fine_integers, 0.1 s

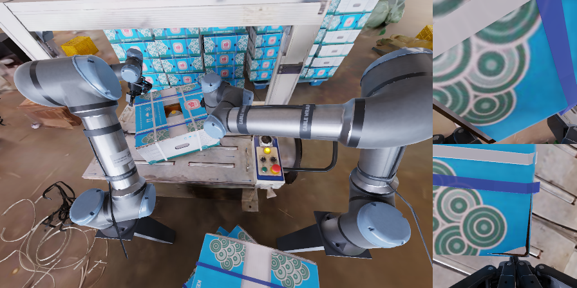R 428 54 145, 13 -4 -99, 44 -89 10, 0. L 659 613 138, -13 40 -91, -98 8 17, 88. Camera -115 3 757, 59 7 -80, 7 -100 -4
42848,5400,14519,29821,7099,1727,1,65948,61258,13816,-19329,21725,5843,8760

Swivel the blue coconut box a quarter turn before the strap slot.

42844,5373,14582,29779,7320,1740,0,65030,61484,13915,-19359,21564,5870,8755
